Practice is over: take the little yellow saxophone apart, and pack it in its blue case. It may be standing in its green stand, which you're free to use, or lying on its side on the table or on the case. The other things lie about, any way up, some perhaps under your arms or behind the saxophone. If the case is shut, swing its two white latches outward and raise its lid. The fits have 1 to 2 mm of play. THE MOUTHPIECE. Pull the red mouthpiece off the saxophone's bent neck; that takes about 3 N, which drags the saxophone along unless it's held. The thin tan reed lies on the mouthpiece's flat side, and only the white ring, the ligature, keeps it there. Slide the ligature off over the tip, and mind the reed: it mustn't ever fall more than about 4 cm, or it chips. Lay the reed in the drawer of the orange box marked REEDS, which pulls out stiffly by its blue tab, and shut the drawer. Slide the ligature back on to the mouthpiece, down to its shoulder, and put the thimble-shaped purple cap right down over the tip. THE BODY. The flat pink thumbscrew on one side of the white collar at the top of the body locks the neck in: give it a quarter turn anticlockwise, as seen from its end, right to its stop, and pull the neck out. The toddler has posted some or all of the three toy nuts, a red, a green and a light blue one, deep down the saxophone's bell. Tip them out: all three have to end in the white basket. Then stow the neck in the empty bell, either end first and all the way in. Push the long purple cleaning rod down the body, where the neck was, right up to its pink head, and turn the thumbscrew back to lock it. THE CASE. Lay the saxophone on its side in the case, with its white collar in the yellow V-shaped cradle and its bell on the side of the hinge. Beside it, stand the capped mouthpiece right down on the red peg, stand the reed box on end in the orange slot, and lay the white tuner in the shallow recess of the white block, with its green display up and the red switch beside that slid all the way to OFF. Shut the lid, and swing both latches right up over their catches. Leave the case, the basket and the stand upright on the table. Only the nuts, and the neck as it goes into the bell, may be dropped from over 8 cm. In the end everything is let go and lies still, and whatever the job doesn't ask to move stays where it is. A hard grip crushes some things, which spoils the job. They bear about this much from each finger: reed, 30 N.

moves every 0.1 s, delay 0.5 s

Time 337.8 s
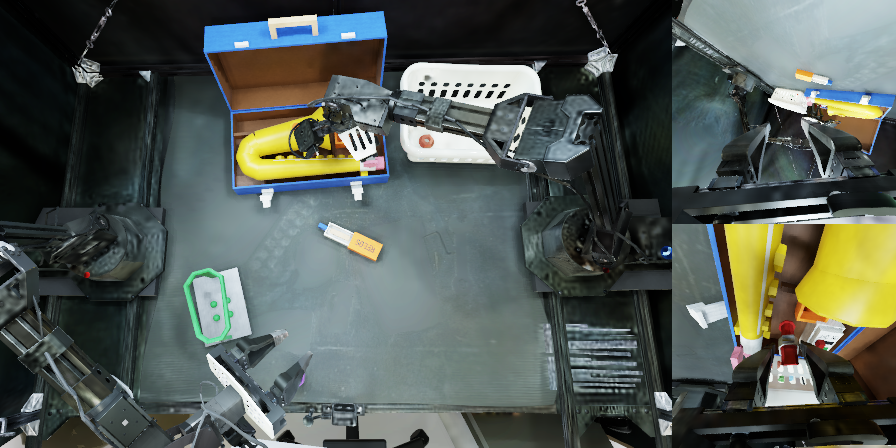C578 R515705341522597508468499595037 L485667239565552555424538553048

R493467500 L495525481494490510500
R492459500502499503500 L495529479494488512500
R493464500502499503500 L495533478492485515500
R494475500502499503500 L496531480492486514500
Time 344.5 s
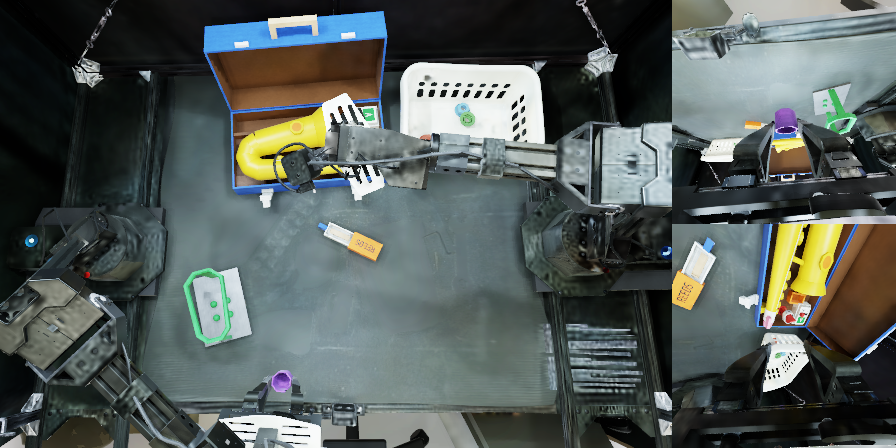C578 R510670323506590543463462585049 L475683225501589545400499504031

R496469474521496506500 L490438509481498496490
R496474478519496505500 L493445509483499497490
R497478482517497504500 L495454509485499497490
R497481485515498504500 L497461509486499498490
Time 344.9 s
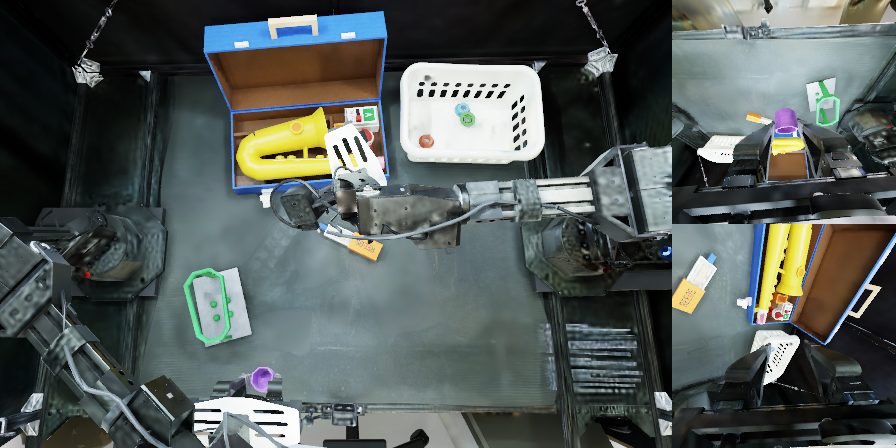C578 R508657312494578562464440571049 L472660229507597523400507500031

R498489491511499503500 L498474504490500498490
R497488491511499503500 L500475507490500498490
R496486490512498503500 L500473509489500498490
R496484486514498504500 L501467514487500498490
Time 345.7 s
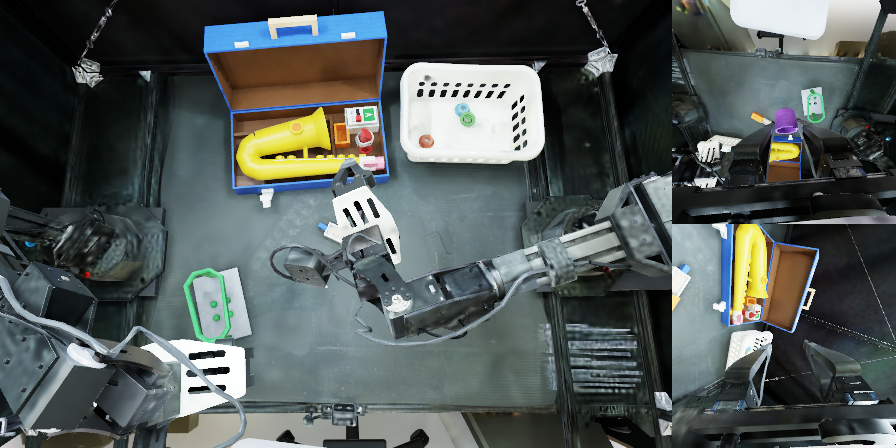C578 R506639299479550584468415543049 L466628237515598490401514490031

R493488485516497504500 L508477528484499497490
R493488486516497504500 L510482530484499497490
R493489487516497504500 L511486530485499498490
R493491488516498503500 L513494532485499499490
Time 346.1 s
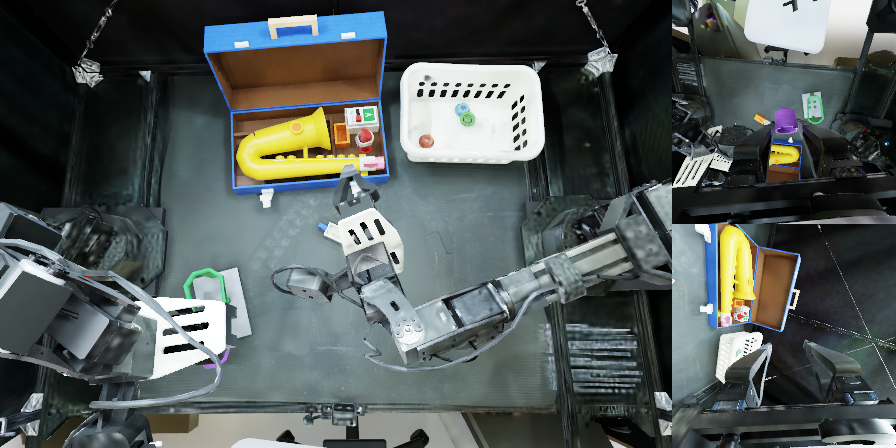C578 R506632295474539588472409532049 L465618243519595477402516487031

R493493489516497504500 L516500533484500499490
R493493489516497504500 L518503535483500498490
R492495492515497503500 L520506535483499498490
R491496495515497503500 L522508534483499498490
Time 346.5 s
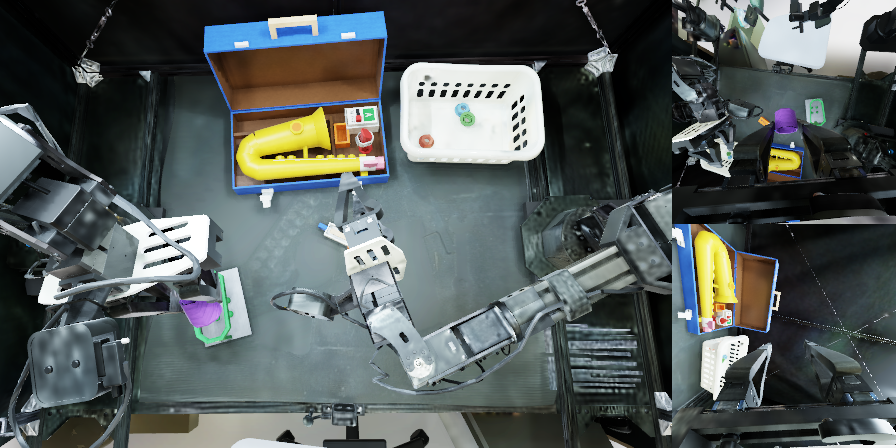C578 R505625291469523592478404516049 L466609255525589461404519480031

R491497497514497503500 L523509533483499499490
R493502497510498501500 L527512533482499499490
R494506497506499500500 L532515533481500499490
R495508498503500499500 L532516531482500499490
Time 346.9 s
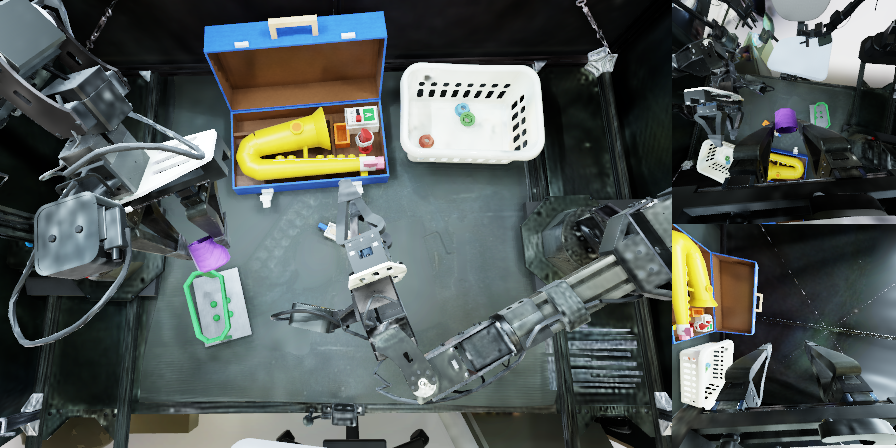C578 R504620288466508594483402502049 L468606266530580448405519476031

R495508498 L534518528487500500490
R495508498 L537521526492500501490
R495508498 L538521524496501501490
R496506499 L530515519497501501490
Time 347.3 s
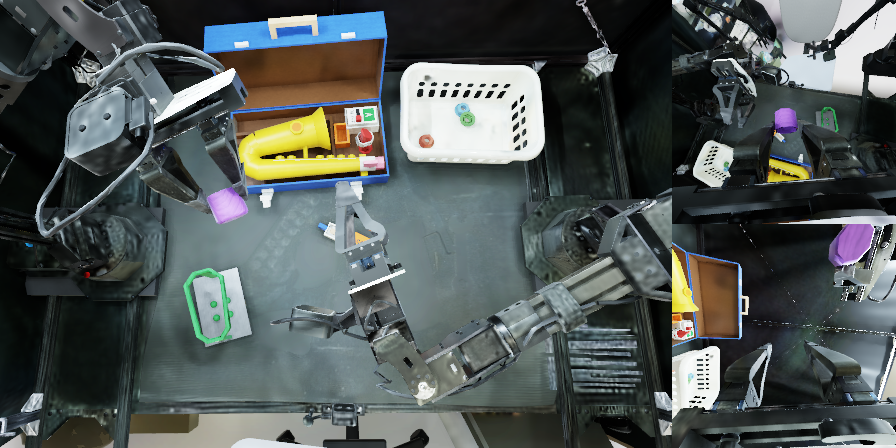C578 R503616287463494593488401489049 L473607279536567435407520469031

R498503500 L528514514497502500490
R499502500 L526514511497502500490
L525514509
L522513507
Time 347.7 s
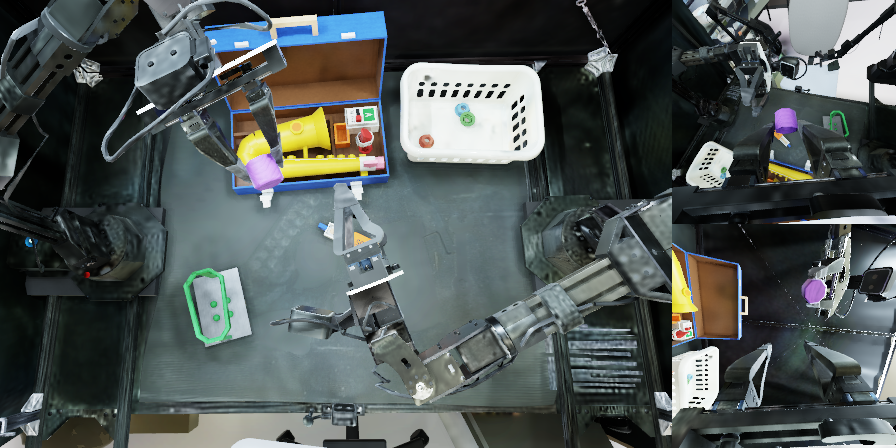C578 R502617287463494593487402488049 L481611288538559428408517466031

L519512505
L517510504
L516510503
L515509503
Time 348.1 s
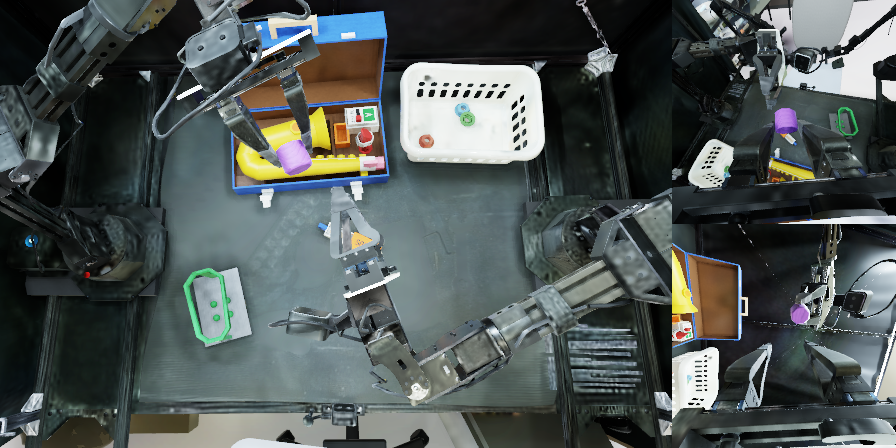C578 R501618286462493592487402487049 L489615294537558428408516466031

L514509502
L515509502
L512508501
L510507500
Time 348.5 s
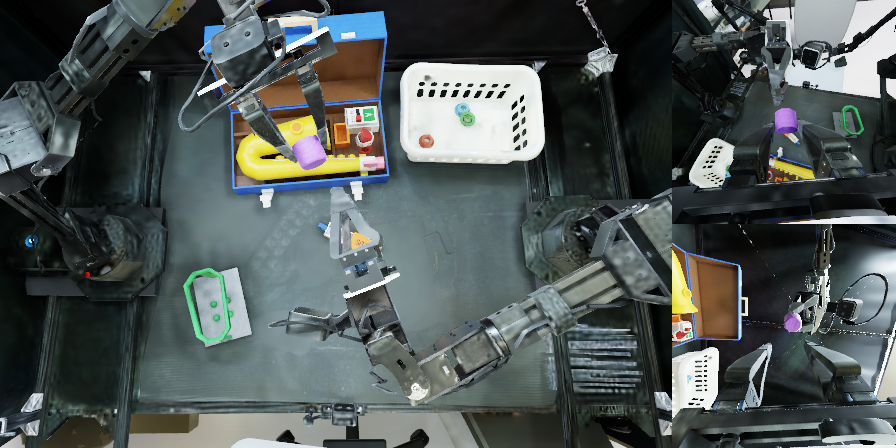C578 R501618286462492592487402487049 L493617296537558428408516466031

L508505499
L508506499
L508506499
L507505498
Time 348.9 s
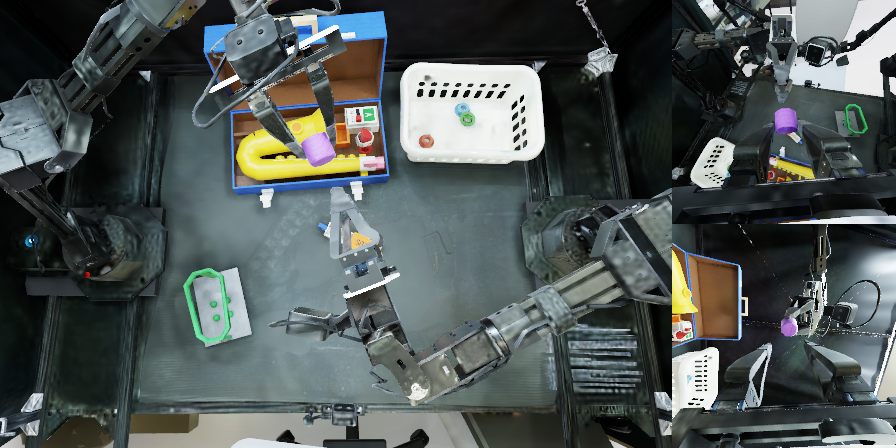C578 R501618286462492592487402487049 L495619298537558428408516466031

L505504499
L503502498
L502501498
L501500498
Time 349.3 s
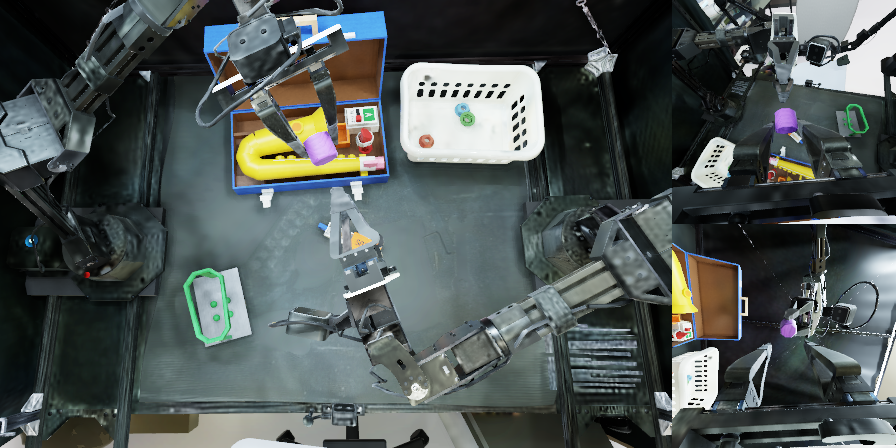C578 R501618286462492592487402487049 L496619298537558428408516466031

hold
hold
hold
hold
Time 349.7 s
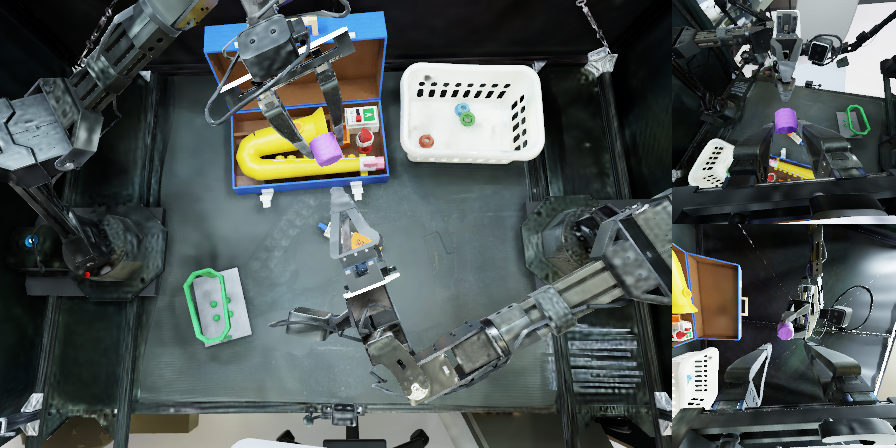C578 R501618286462492592487402487049 L497620298537557426407516466031

R501500506502497499500
R501500512503494499500
R499496518501495500500
R497493522
R496492522
R498493515
R499493512
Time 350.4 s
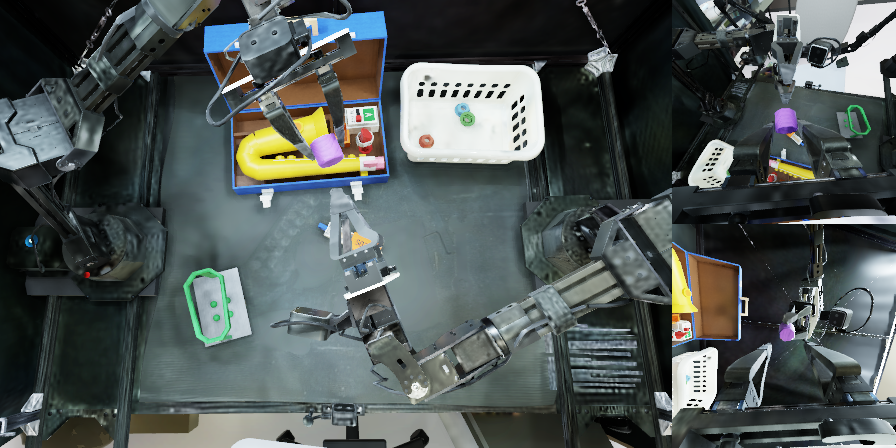C578 R501619287460492591485402485049 L498620298537557426407516466031

R499493510
R498493511
R499493511
R499492511
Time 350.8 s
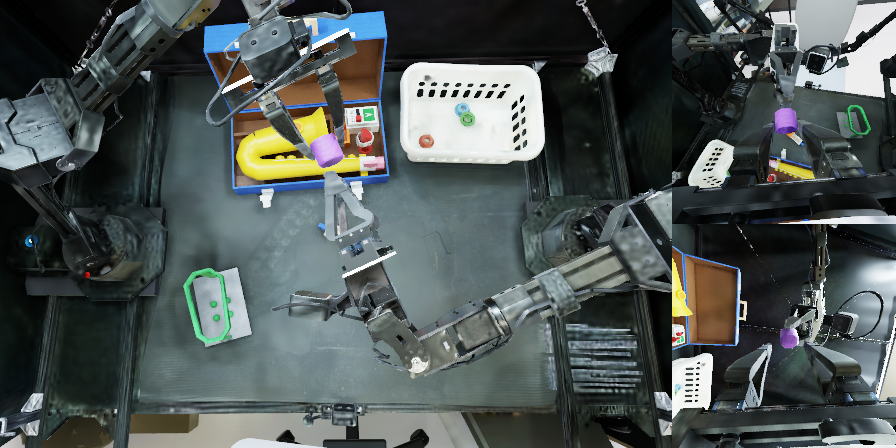C578 R499619292458491590485402484049 L498620298537557426407516466031

R499492511
R499492510
R501492507
R502492504
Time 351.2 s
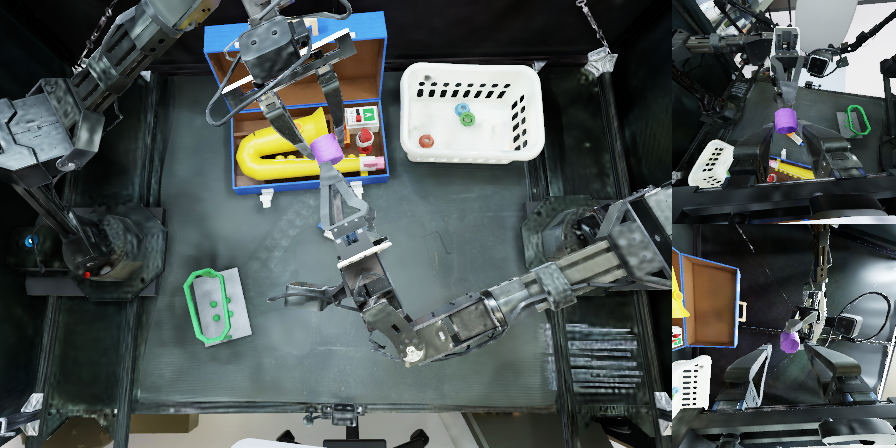C578 R498619295457491590485403484049 L498620298537557426407516466031

R502492503
R502493502
R502493502
R502493503
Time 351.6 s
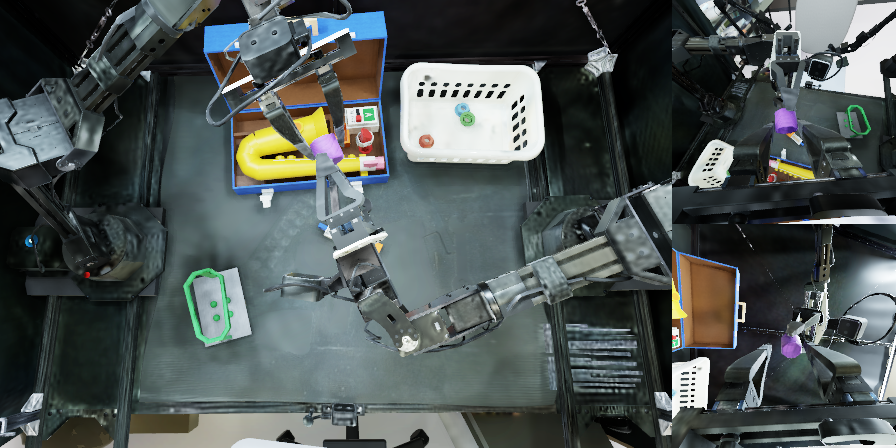C578 R497619297457492590485403484049 L498620298537557426407516466031

R501495502
R500496501
R500497501
hold
hold
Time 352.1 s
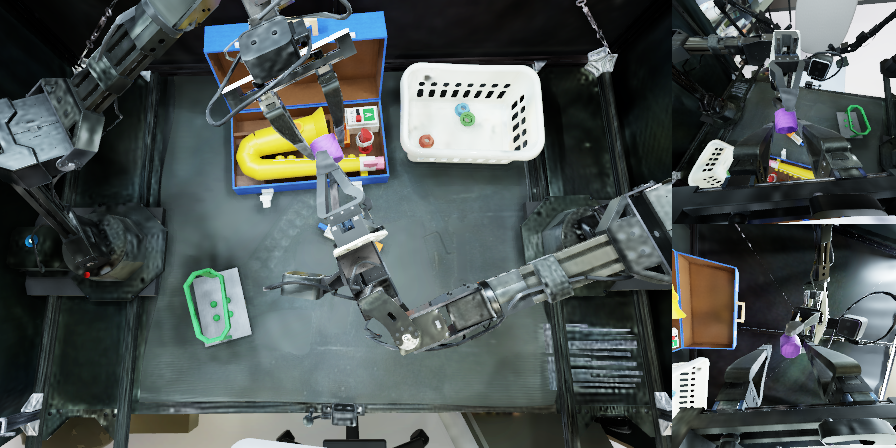C578 R497619298457491590485402484049 L498620298537557426407516466031

hold
hold
R500500500501500500460
R500500500501500500460
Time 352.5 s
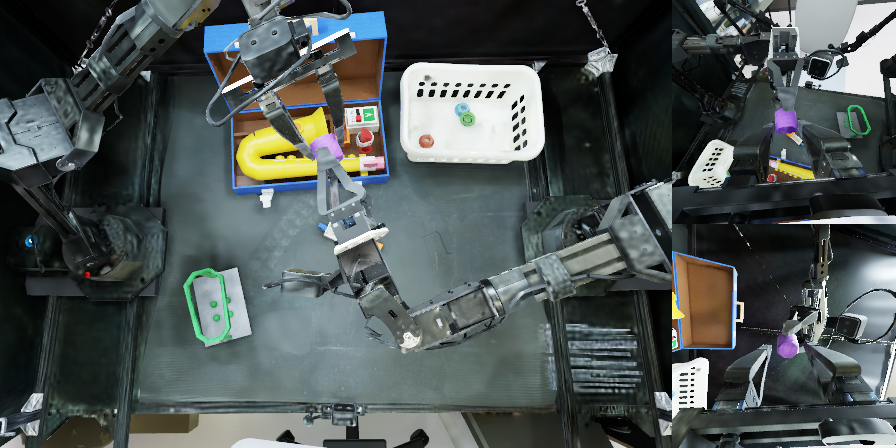C578 R497617298458491590486402484049 L498620298537557426407516466031

R500500500500500500464
R500500499500500500470
R500501500500500500470
R500500500500500500470
hold
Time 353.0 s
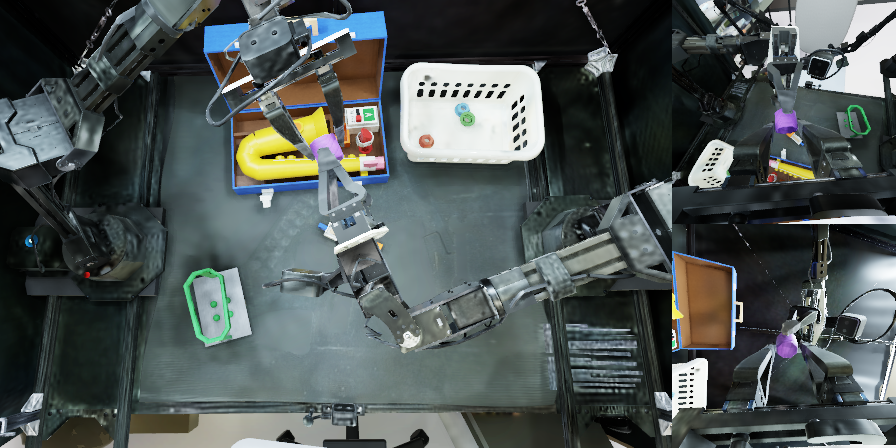C578 R497617298458491590486402484036 L498620298536557426407516466031

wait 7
L501501500500500500516
L501501500500500500516
L500501501500500500514
hold
hold
hold
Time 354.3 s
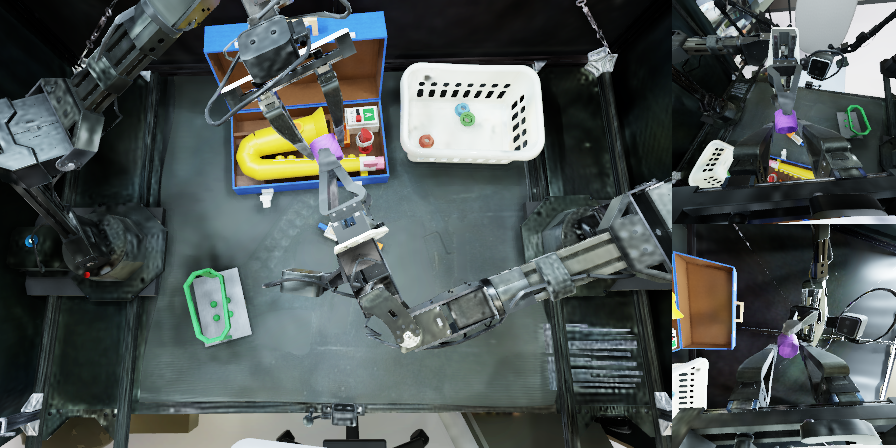C578 R497617298458491590486402484031 L498620298537556426407516466031

hold
hold
hold
L496493510
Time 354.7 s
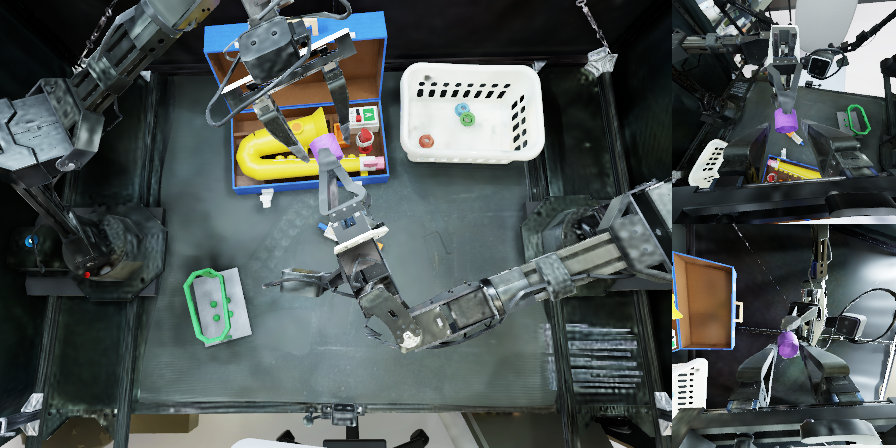C578 R497617298458491590486402484031 L498620298537557426407516466046

L491486519
L488480527
L487478530
L491486520
L495493510
L499497504
L500498501
hold
